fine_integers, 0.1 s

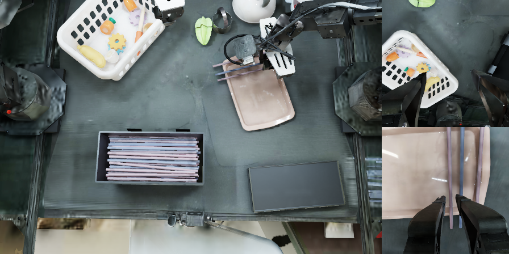R 87 -180 51, -4 17 -98, 97 26 0, 12. L 116 65 280, 1 0 -100, -96 -27 -1, 61. Camera -250 -8 838, 21 3 -98, 1 -100 -3
8691,-17955,5104,-18273,-23779,-1605,1227,11568,6453,28018,-24969,18974,-55,6147

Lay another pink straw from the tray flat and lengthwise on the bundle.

8692,-17959,4096,-18258,-23770,-1623,1240,11572,6449,28018,-24959,18963,-60,6134
